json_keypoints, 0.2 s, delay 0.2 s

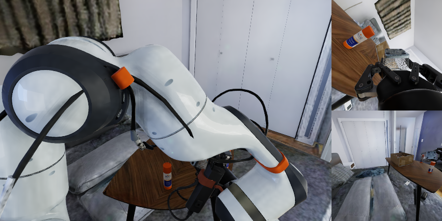R 461 -97 117, 58 82 0, 38 -26 89, 78. Camera -59 -337 570, 72 52 -45, 58 -82 -2
{"arm": {"points": [392.3, -194.9, 117.5, 442.9, -83.8, 73.6, 480.0, -109.8, 161.0]}}

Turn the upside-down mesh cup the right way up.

{"arm": {"points": [390.2, -192.8, 119.8, 465.9, -99.1, 92.6, 450.5, -88.7, 147.5]}}
